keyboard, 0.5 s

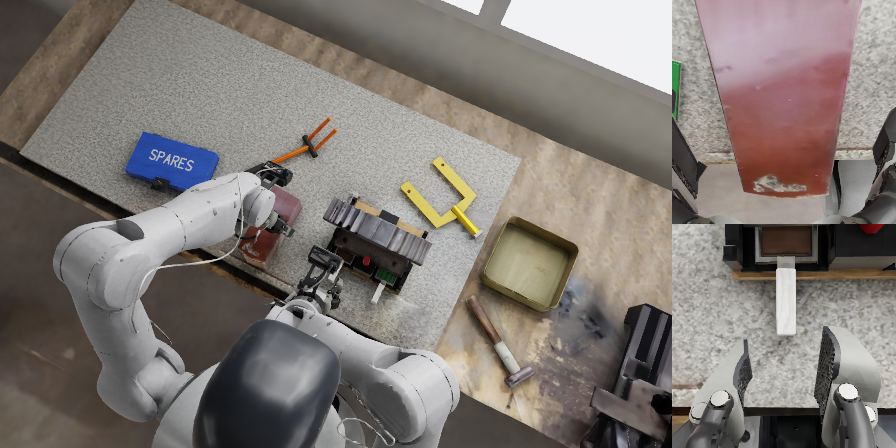R -21 1197 227, 29 77 57, 89 0 -45, 42. L -163 1189 372, 7 99 13, 89 0 -46, 112. Camera 1262, 0 96 29, 100 0 0

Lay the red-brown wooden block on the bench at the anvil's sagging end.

L> f22
